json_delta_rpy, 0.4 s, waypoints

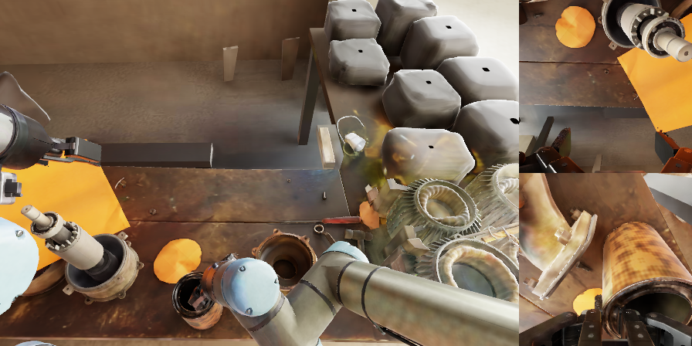R 247 166 122, 28 38 -88, -80 60 0, 16. L 364 380 414, 47 3 -88, -3 100 1, 88. Camera 42 38 815, 60 1 -80, 2 -100 0

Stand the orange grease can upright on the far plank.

{"right": {"position": {"x": -0.6, "y": -0.9, "z": 40.1}, "rotation": {"roll": -0.1, "pitch": 0.2, "yaw": 0.0}, "grip": 0.00}}
